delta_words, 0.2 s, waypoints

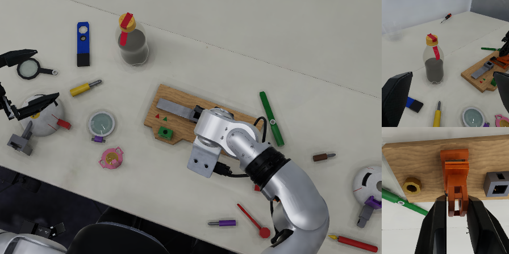R 58 881 234, 13 96 24, -91 2 42, 15. L -249 743 286, 85 21 48, 49 -1 -87, 82. Camera 941, 0 97 26, 100 0 0

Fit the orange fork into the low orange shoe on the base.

R right 0 ccw 1 close 15 L left 1 away 1 tipaway 0
